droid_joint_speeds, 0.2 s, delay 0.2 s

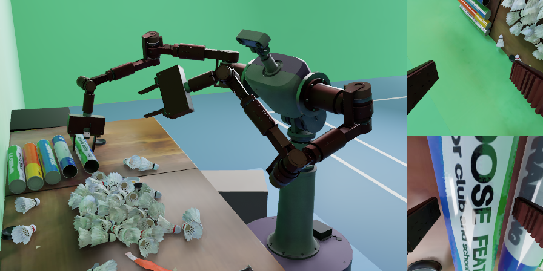R joints 46 47 -25 -48 105 68 -77, 782 -616 48, 18 -4 -98, 96 -19 19, 81. L joints -28 88 -40 -91 -43 69 92, 755 -22 400, 63 -66 -40, 11 59 -80, 79. Base. Camera 1463 1357 845, -53 -77 -34, -82 57 0

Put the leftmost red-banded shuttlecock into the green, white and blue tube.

[0.38, -0.07, -0.03, -0.16, 0.00, 0.31, 0.07, 0.12, 0.00, 0.00, 0.00, 0.00, 0.00, 0.00, 0.00, 0.13, 0.000, 0.000, 0.00]
